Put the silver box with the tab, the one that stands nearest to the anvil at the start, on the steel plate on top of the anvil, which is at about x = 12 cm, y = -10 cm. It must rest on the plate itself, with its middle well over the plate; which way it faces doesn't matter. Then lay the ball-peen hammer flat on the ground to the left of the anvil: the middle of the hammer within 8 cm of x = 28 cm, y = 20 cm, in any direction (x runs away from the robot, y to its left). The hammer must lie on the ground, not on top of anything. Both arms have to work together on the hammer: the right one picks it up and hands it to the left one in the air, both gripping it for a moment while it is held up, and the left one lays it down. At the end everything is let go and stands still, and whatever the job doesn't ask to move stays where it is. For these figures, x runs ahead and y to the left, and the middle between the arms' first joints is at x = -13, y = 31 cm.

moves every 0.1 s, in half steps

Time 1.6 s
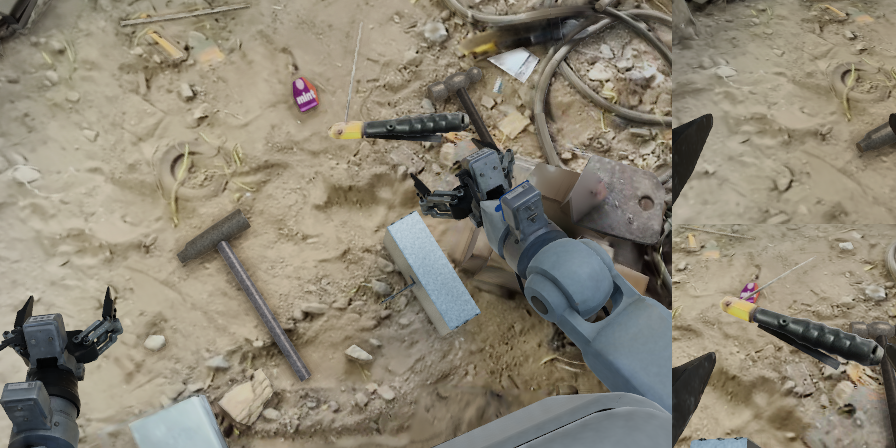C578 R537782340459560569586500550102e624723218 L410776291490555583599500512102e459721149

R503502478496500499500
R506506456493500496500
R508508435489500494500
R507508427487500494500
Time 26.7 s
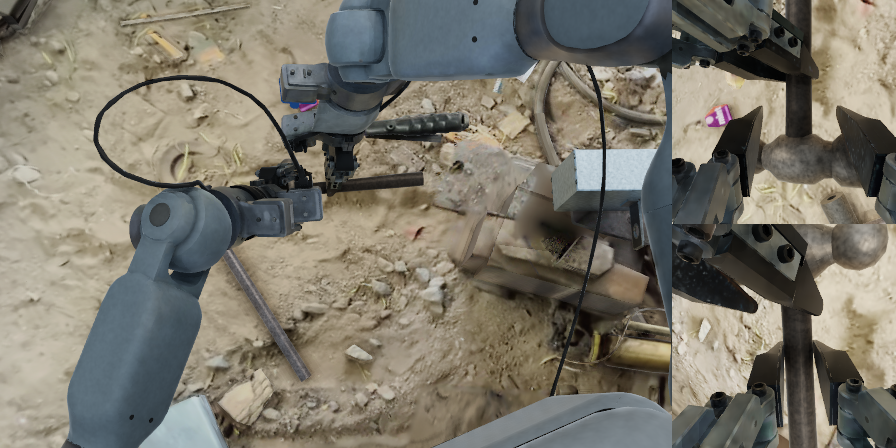C578 R498788328486593467490532594020e563650328 L491784326542583537509537408046e429723214

L508518509
L504514508
L504512506
L504512506
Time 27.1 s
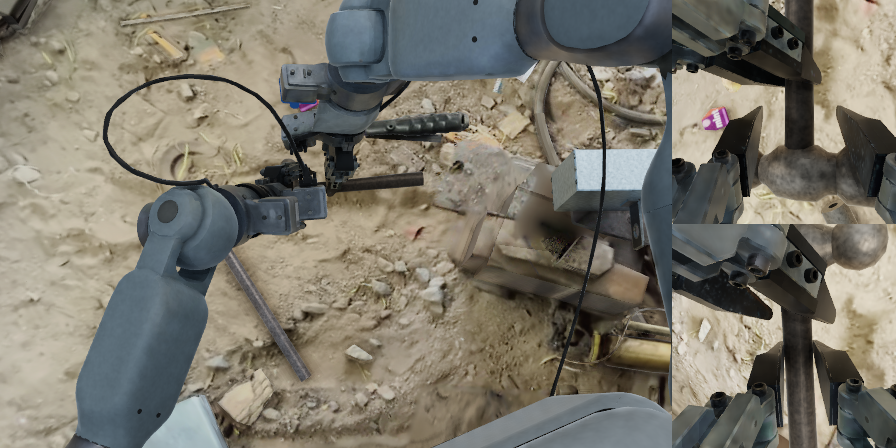C578 R498788328486593467490532594020e563650328 L492787327542583537509537408046e430724215

L506514506
L504510506
L501506503
hold
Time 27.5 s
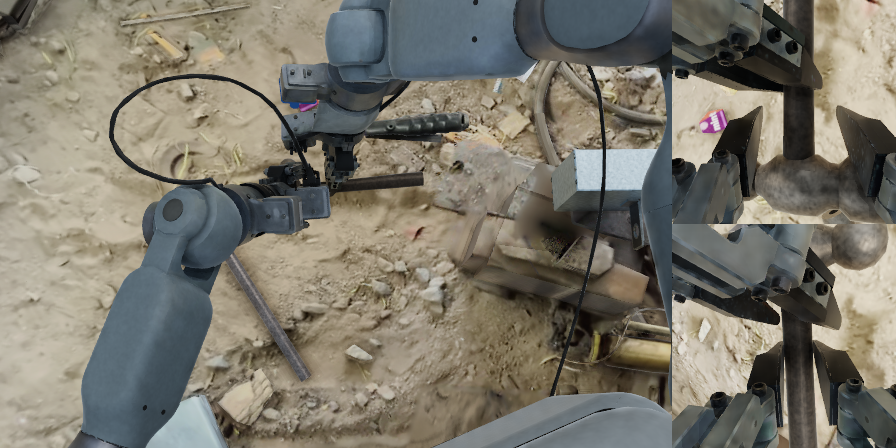C578 R498788328486593467490532594020e563650328 L493788328542583537509537407046e431724215

hold
hold
L499500502500498500460
L499500502499498502460
L500500500500500500465
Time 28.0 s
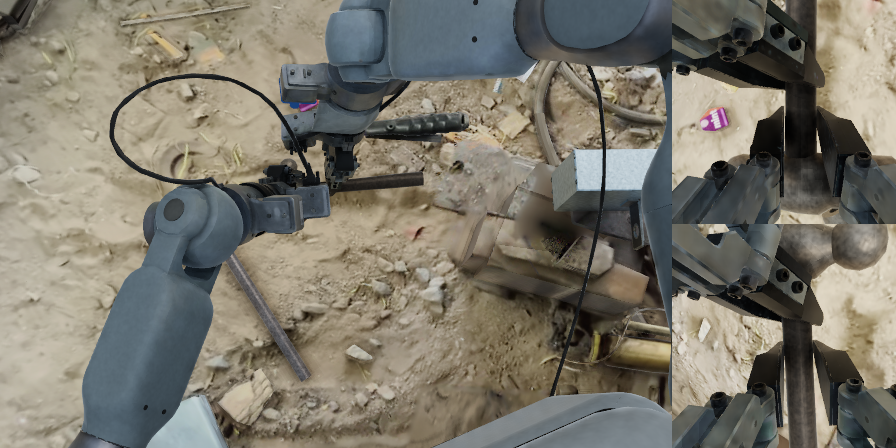C578 R498788328486593467490532594020e563650328 L493789328542583537510537408019e431724215

L502498501500500500481
L502498501500500500481
L500498500500500500481
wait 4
R500500500500500500527
R500500500500500500527
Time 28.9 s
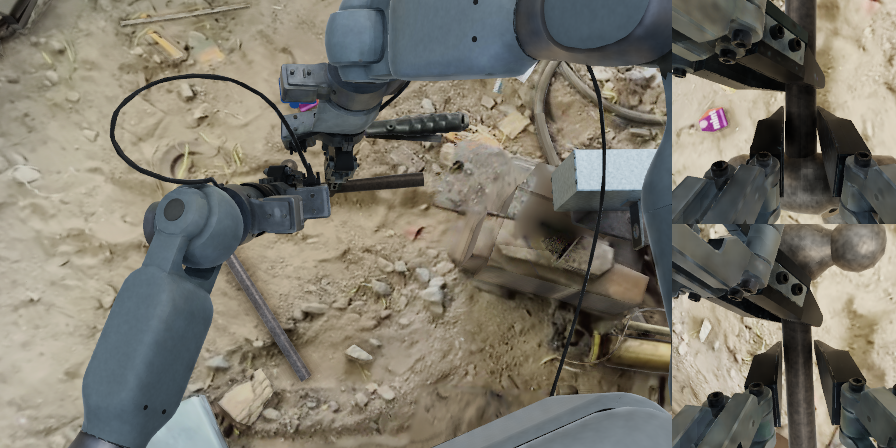C578 R498788328486593467490532594022e563650328 L493789328542583537510537407019e431724215

R502502501500500500523
R504504499501500498507
R504504499
R504504499
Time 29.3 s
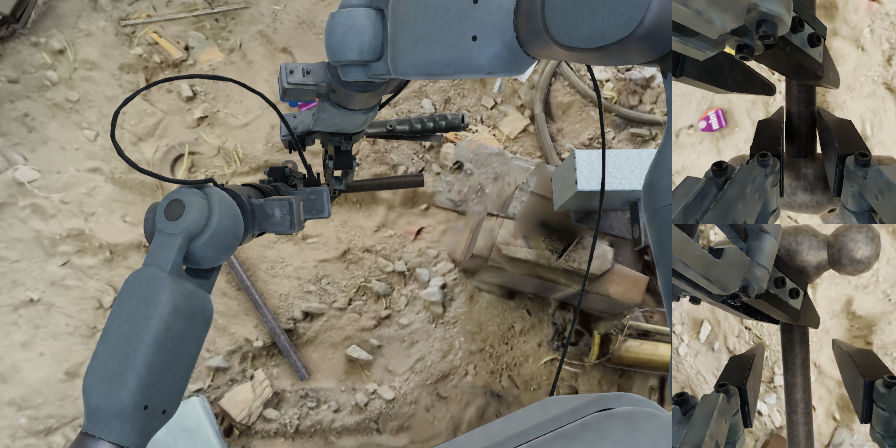C578 R497788328486593467490532594045e563649328 L493789328542583537509536407019e431724215

R503504499
R518480508500500500518
R534454517500500500518
R541438528502500501513
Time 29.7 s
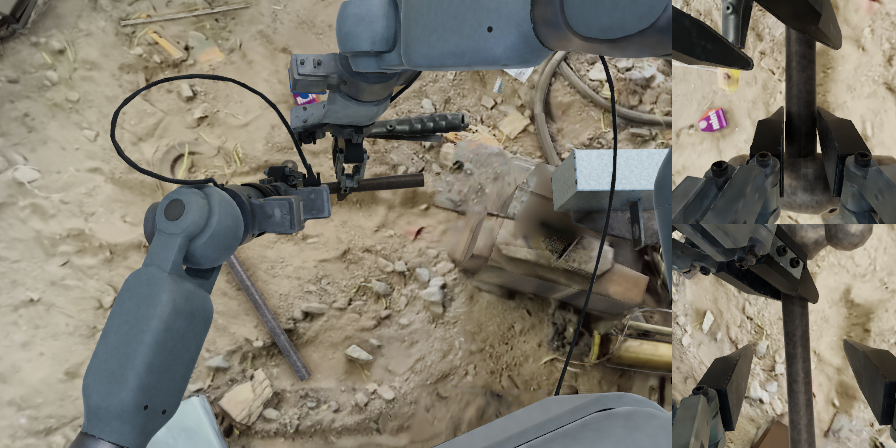C578 R502783330486593467491532594060e567645328 L493789328542583537509537407019e431724215

R525456519
R525458514500500500518 L504512499500496500490
R534448517498500499517 L508526496498492499490
R541438530500500500513 L513536492496492499490
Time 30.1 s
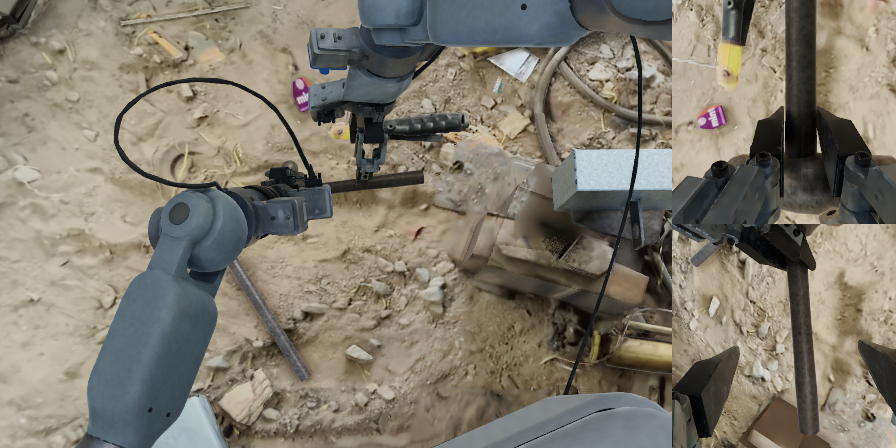C578 R508773333487593467491532594077e572638327 L493791328541583539513537408019e433725215

R527458521 L511526493
R510482508 L514542490496492499490
R501496496e487482496 L519564487496484499490
Re483482494 L525576481492484498490
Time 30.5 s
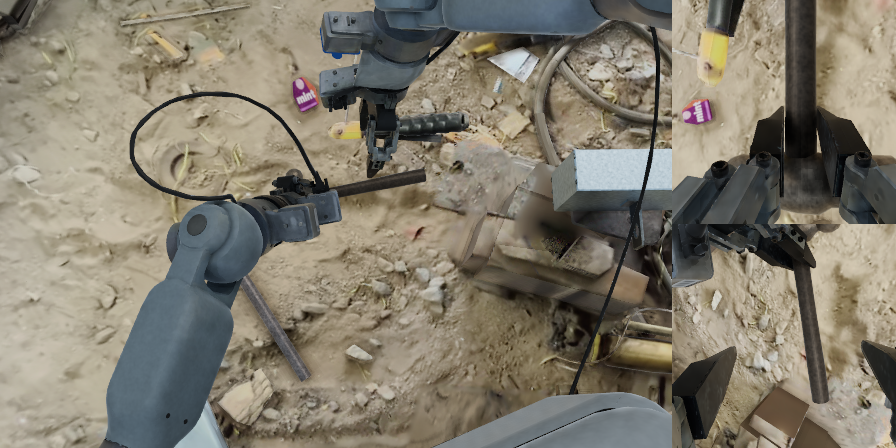C578 R510770335486593467491532594079e574634327 L496799327538583541521535409019e437728213

L526578477492484499490
L524576485494482500490
L525576481492484498490
L526576479492486498490
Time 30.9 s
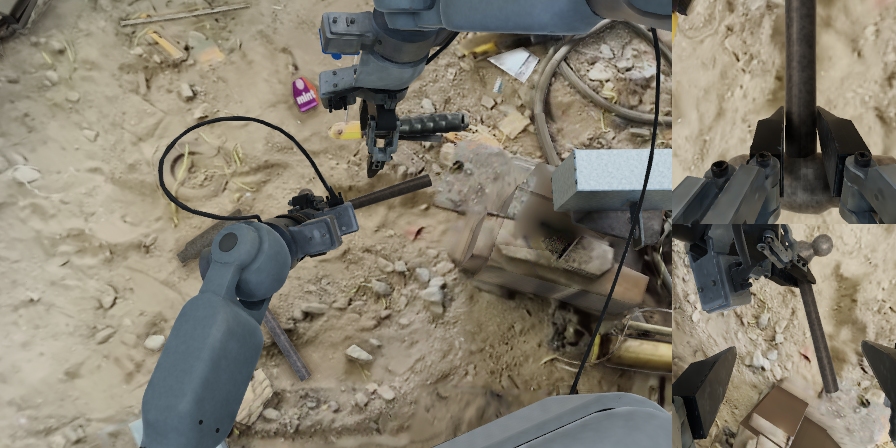C578 R510770335487593467491532594079e573633326 L500813325534584542532532411019e445732210

L518568483494486500490
L518560485494488500490
Re489490496 L514548488496490499490
Re487490496 L509530490498494499490
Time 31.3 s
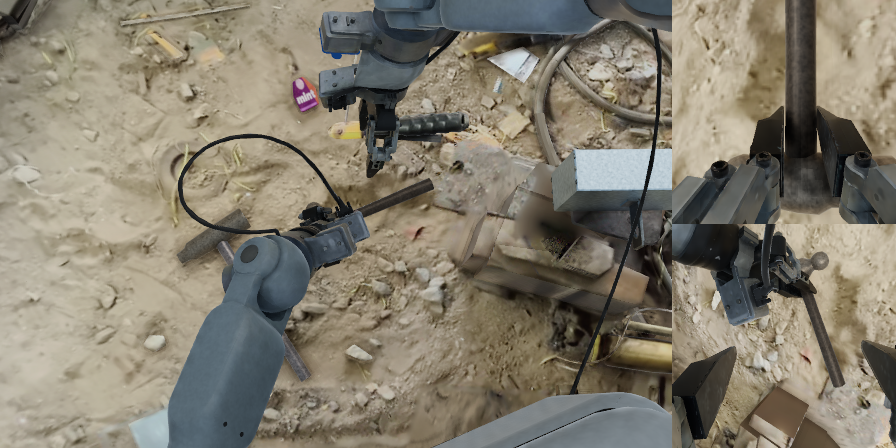C578 R510769335486593467490532594079e572632326 L503823324531585543539530413019e451735209

L505526491
L506524496
L506526496
L504524495498498499490e497498510
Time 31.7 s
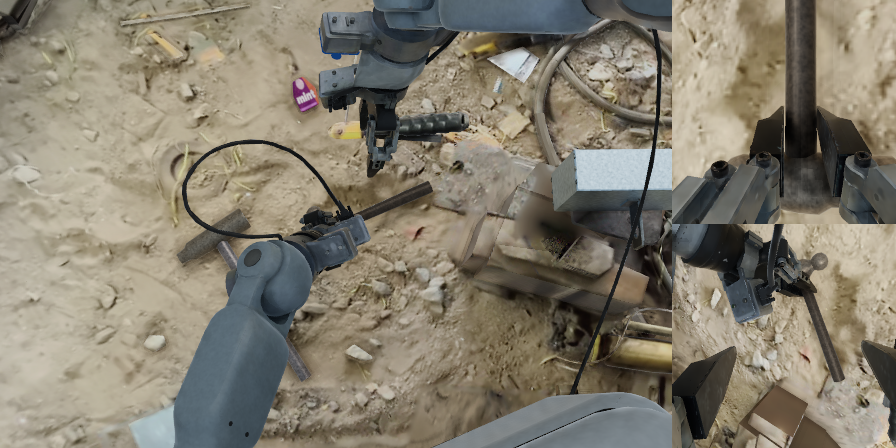C578 R510769335487593467490532594079e571632326 L503826324530585543539530413019e452736209

L506520496e494496511
L504518495
L504520495
L506518496
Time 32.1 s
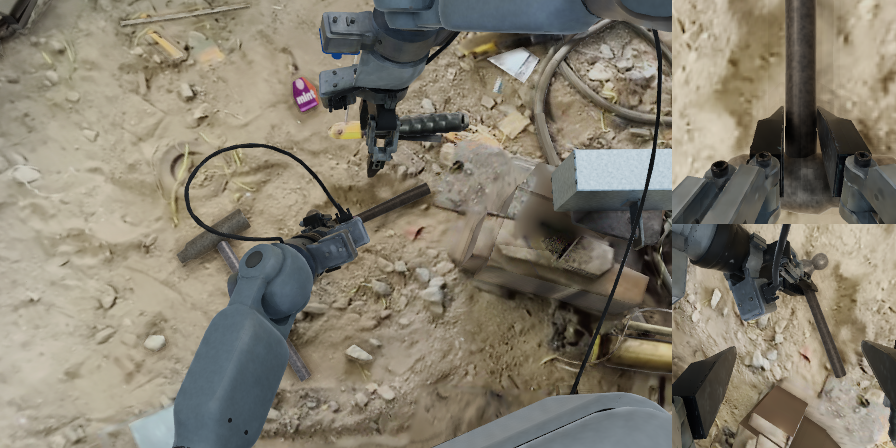C578 R510769335487593467490532594079e571631326 L503830323530585543541530414019e452735211

L508512496
L507506498
L507502498
L507500498
L507500498
L507500498
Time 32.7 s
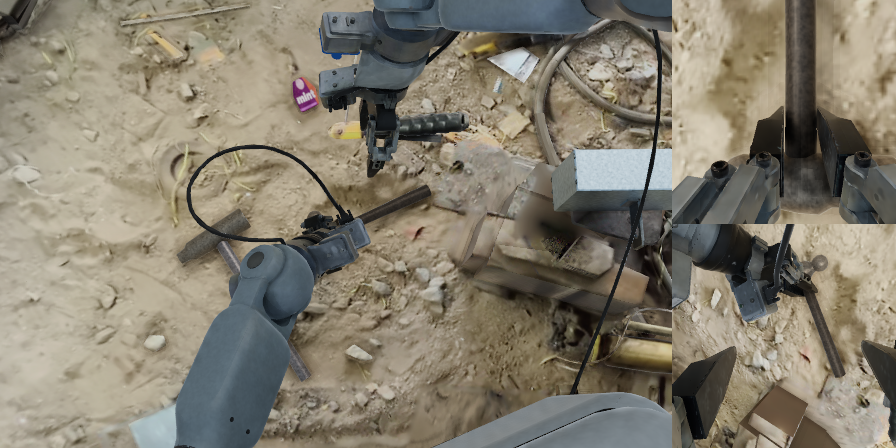C578 R510769335487593467490532594079e571631326 L503831323530585543541529413019e452735211

L505500497
hold
hold
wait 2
L500500500500500500520
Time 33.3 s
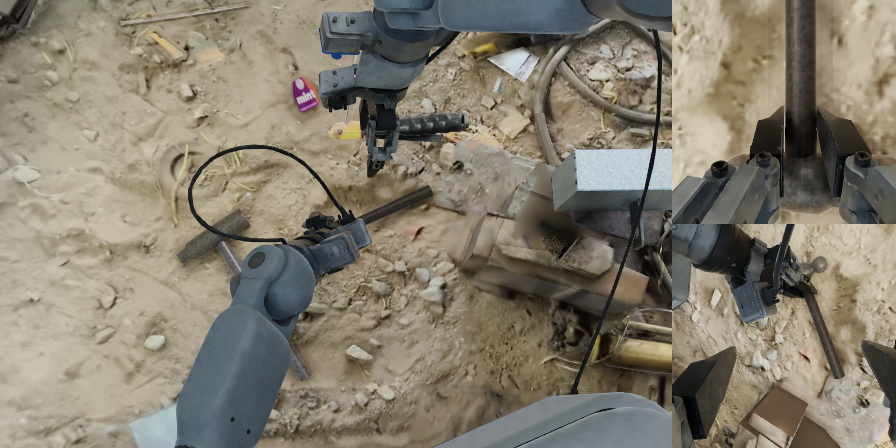C578 R510769335487593467490532594079e571631326 L503831323530585543540529413020e452735211

L500502500500500500520
L500502500500500500518
L496508494497498501506
L496508494
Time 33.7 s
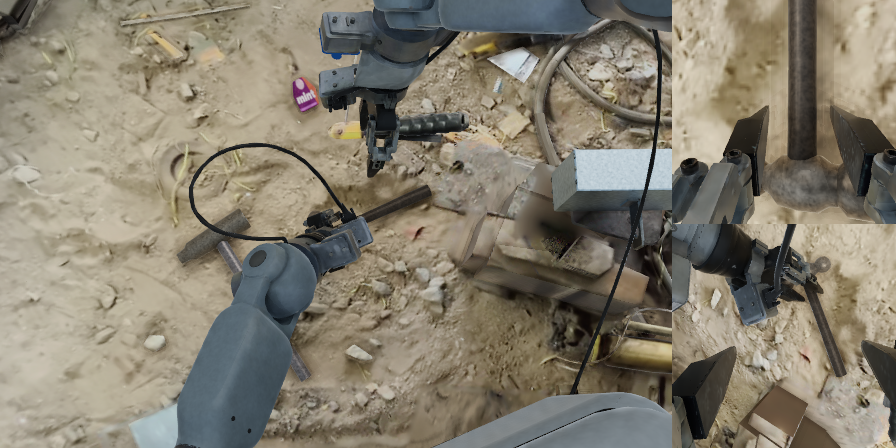C578 R510769335487593467490532594079e571631326 L504830323530585543541530414038e452735211

L497506495
L497504495
L499502497
L493484489
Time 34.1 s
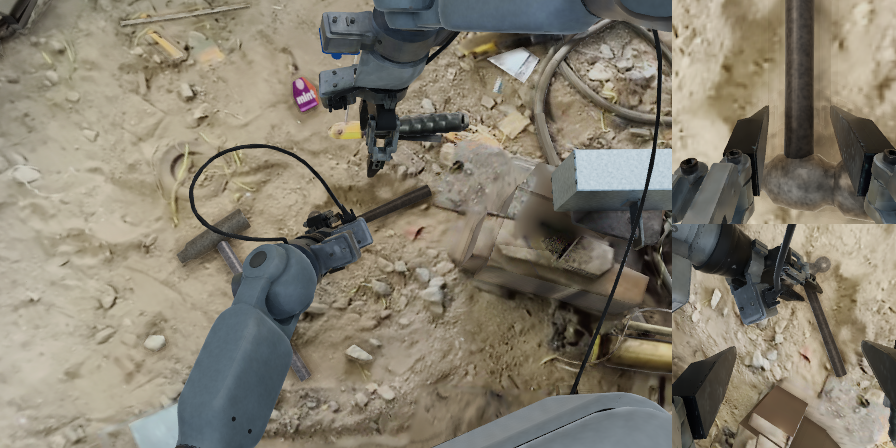C578 R510769335487593467490532594079e571631326 L504831323530585543541529413038e452735210

L487468483
L482438477500500500513
L481416473501502498513
L486400479503502499529
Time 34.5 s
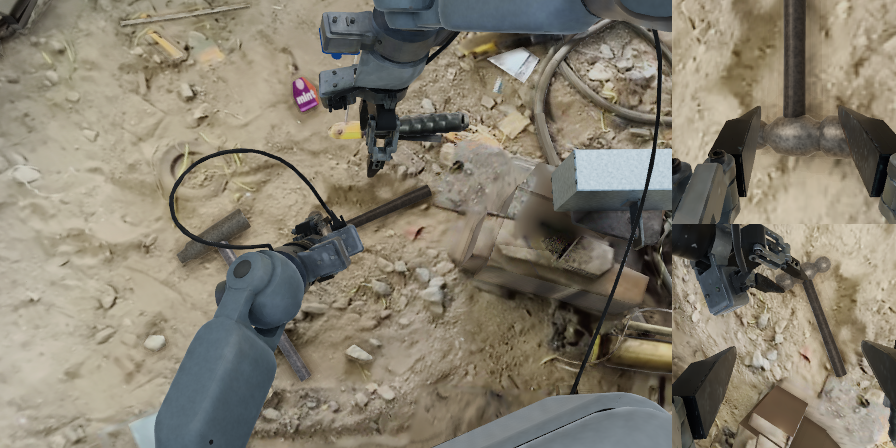C578 R510769335487593467490532594079e571631326 L499819317529586542541528413052e445733205

L487398481503500499522
L495396484503500499534
L489398482503500499523
L497436491504502499515e492496479
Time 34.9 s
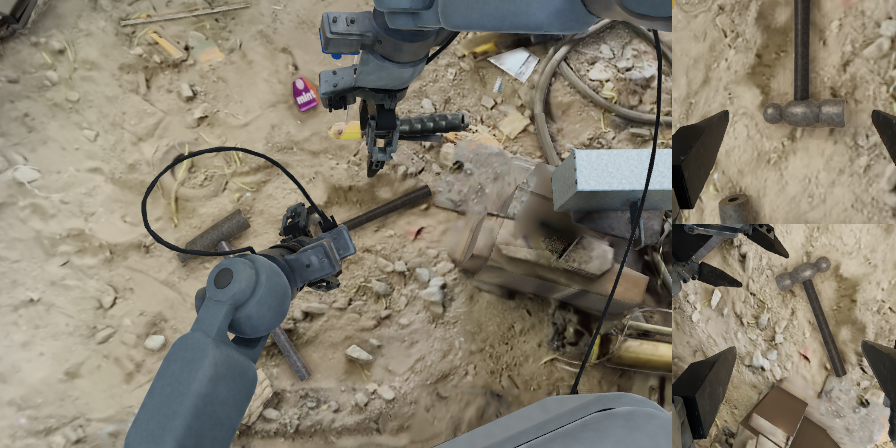C578 R510769335487593467490532594079e571631326 L497803313529586542541528413085e438730200

L500474500e508504488
L508498496
L504498501
L502498501
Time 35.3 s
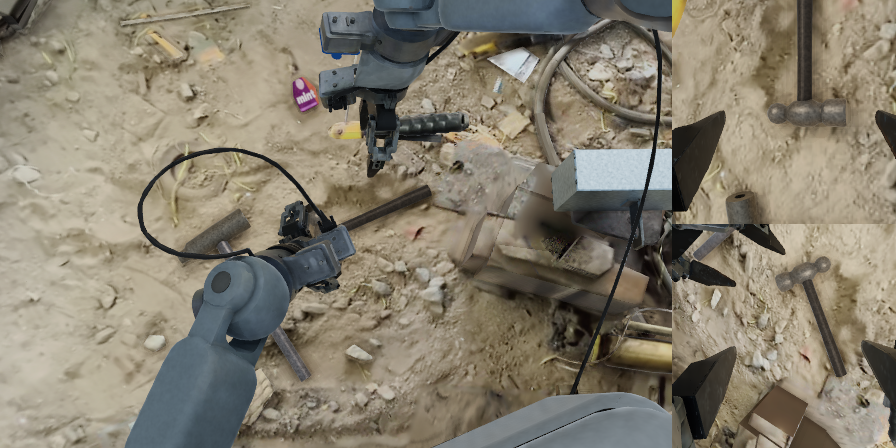C578 R510769335487593467490532594079e571631326 L497800313530585543540530413089e439730198

hold
hold
hold
hold
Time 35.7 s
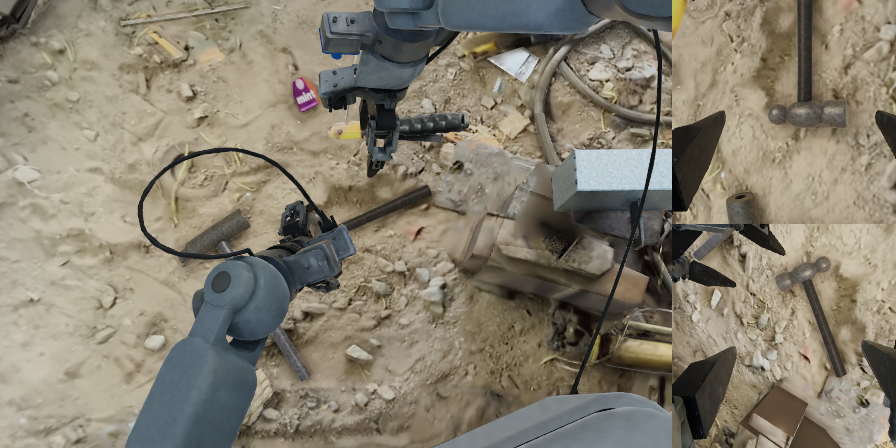C578 R510769335487593467490532594079e571631326 L497799313530585543540530413089e439730198

hold
hold
hold
hold
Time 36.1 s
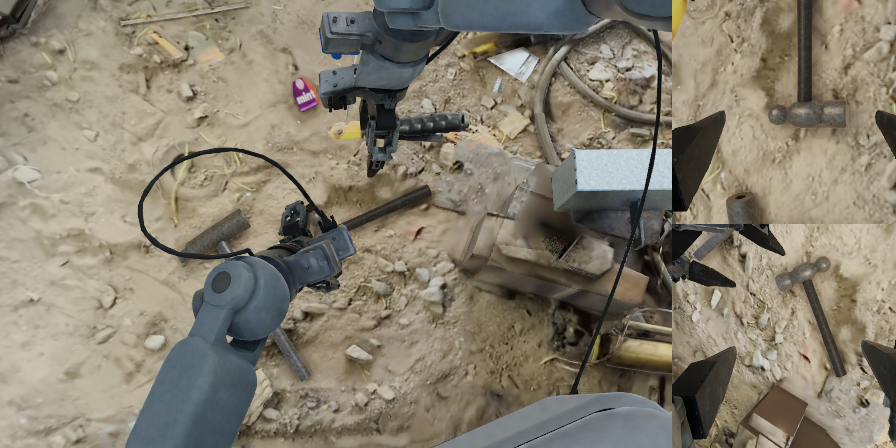C578 R510769335487593467490532594079e571631326 L497799313530585543540530413089e439730198

hold
hold
hold
hold
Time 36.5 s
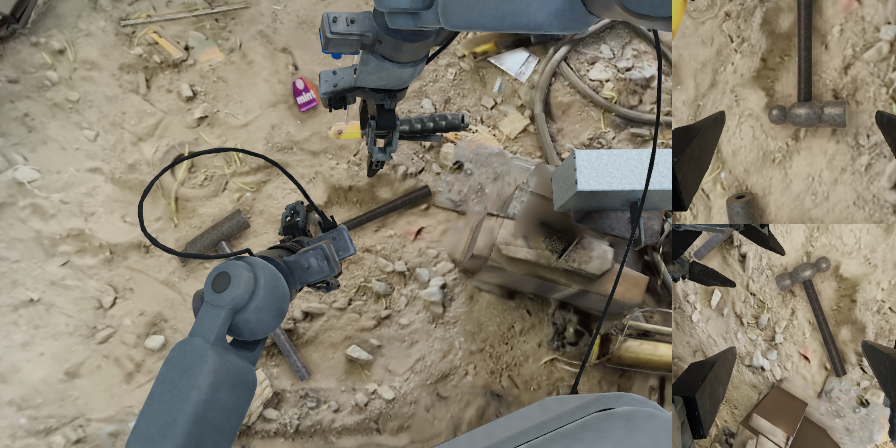C578 R510769335487593467490532594079e571631326 L497799313530585543540530413089e439730198

done
